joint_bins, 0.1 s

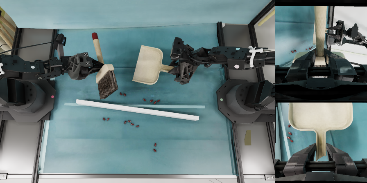R joints -24 -11 48 20 22 -28, 121 -143 100, 10 53 -84, 98 -22 -2, 25. L joints 15 -29 63 -14 -10 -72, 95 138 177, 27 -87 -42, 4 -42 91, 18. Camera -162 14 795, 25 -2 -97, 1 -100 3

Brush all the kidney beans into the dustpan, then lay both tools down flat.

140 122 131 108 129 158 0 122 126 132 129 121 134 0
